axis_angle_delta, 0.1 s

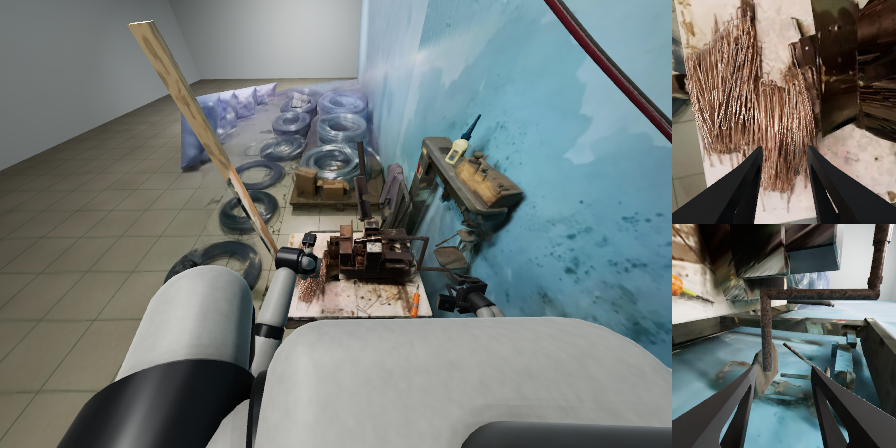R 378 -315 135, 90 17 -41, 42 -2 91, 50. L 449 159 104, 44 -8 -89, -18 -98 0, 39. Base. Camera 62 61 741, 69 0 -72, -1 -100 -1

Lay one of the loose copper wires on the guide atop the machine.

right position: 0.0 0.0 0.0; gripper: 5.0
left position: 0.4 -0.4 -1.0; rotation: -0.25 -0.72 0.65 1.8; gripper: 4.0
